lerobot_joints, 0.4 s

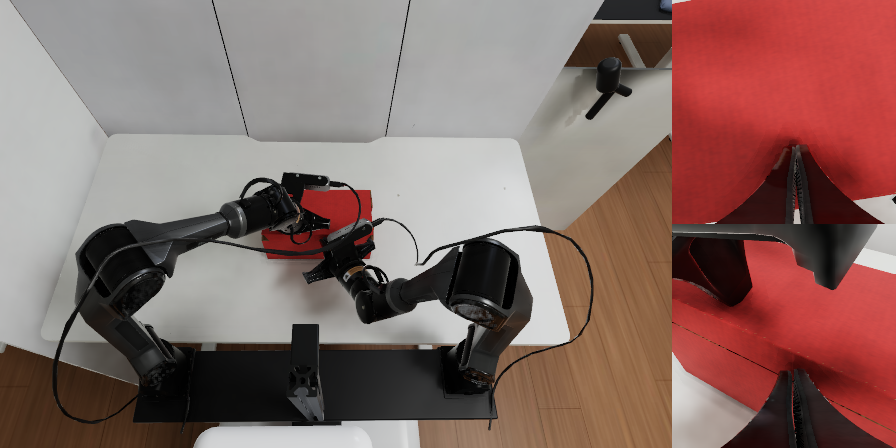R joints 68 101 -28 52 -48 -23, 250 -15 116, 77 42 -47, 48 -88 0, 0. L joints -49 99 -64 20 43 -54, 290 51 137, 36 -6 -93, -15 -99 1, 0. Camera -143 -25 933, 48 -2 -88, -1 -100 1
{"right_j1.pos": 68.5, "right_j2.pos": 101.3, "right_j3.pos": -28.0, "right_j4.pos": 51.6, "right_j5.pos": -47.8, "right_j6.pos": -22.5, "right_grip.pos": 0, "left_j1.pos": -48.6, "left_j2.pos": 98.6, "left_j3.pos": -64.1, "left_j4.pos": 19.8, "left_j5.pos": 43.3, "left_j6.pos": -53.7, "left_grip.pos": 0}

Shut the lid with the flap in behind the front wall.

{"right_j1.pos": 68.0, "right_j2.pos": 101.6, "right_j3.pos": -29.1, "right_j4.pos": 52.8, "right_j5.pos": -47.1, "right_j6.pos": -23.3, "right_grip.pos": 0, "left_j1.pos": -48.5, "left_j2.pos": 98.9, "left_j3.pos": -64.5, "left_j4.pos": 20.0, "left_j5.pos": 43.3, "left_j6.pos": -53.7, "left_grip.pos": 0}
